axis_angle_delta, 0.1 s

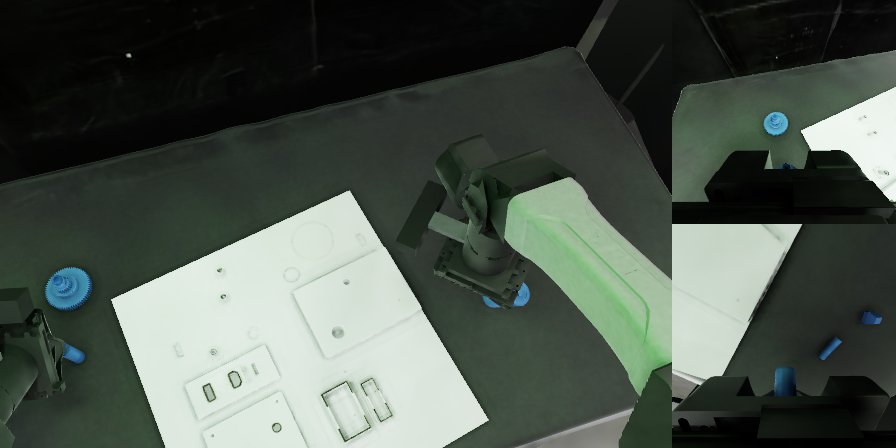R 306 -287 78, -5 -12 -99, 68 -74 6, 30. L 420 285 74, 72 -19 -66, -26 -97 -1, 10. Camera 166 9 772, 40 -15 -90, -32 -95 1

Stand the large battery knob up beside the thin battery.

right position: -0.6 -3.4 -0.2; rotation: -0.73 0.59 0.34 17.4; gripper: 2.6
left position: -0.1 0.0 -0.1; rotation: -0.13 0.95 0.27 0.2; gripper: 0.6
